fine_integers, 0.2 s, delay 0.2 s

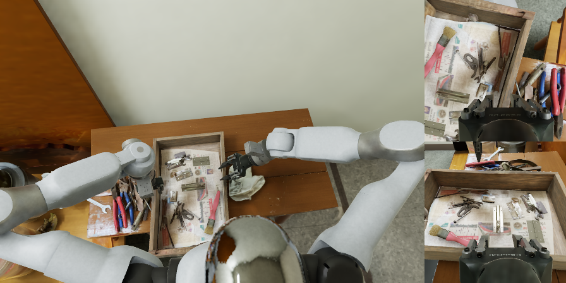R 372 -2 128, -4 66 -75, 100 5 -1, 44. L 294 247 150, -8 -2 -100, -26 97 0, 32. Camera -1 56 1182, 44 -3 -90, -6 -100 0
37165,-156,12807,-17462,-18365,-6567,4357,29429,24685,14987,3975,-30325,164,3191

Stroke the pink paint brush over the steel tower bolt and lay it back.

37014,-471,13687,-17394,-18348,-6625,4526,29412,24671,14986,3988,-30329,156,3316
